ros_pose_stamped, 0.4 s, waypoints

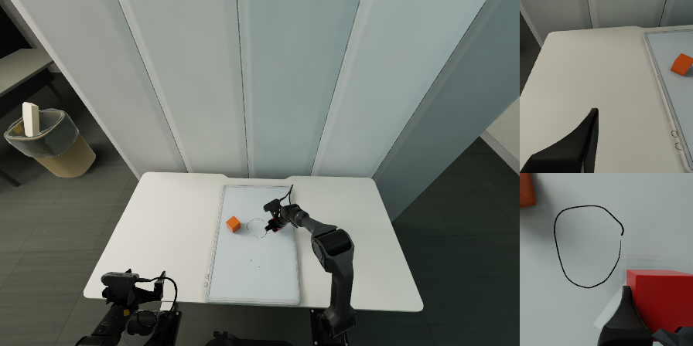R 394 -133 67, 24 18 -95, 54 -84 -2, 50. L 113 304 289, 84 1 -55, -4 -100 -8, 100. Camera -74 -52 1000, 65 0 -76, -1 -100 0
right_pose: {position: {x: 0.3944, y: -0.1333, z: 0.0675}, orientation: {x: -0.948, y: -0.279, z: -0.144, w: 0.051}}
right_gripper: {position: 0.0500}
left_pose: {position: {x: 0.1129, y: 0.3043, z: 0.2885}, orientation: {x: -0.878, y: 0.039, z: -0.476, w: 0.025}}
left_gripper: {position: 0.0998}

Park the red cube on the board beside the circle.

right_pose: {position: {x: 0.3962, y: -0.1569, z: 0.0608}, orientation: {x: -0.954, y: -0.255, z: -0.154, w: 0.046}}
right_gripper: {position: 0.0447}
left_pose: {position: {x: 0.1130, y: 0.3042, z: 0.2886}, orientation: {x: -0.878, y: 0.039, z: -0.476, w: 0.024}}
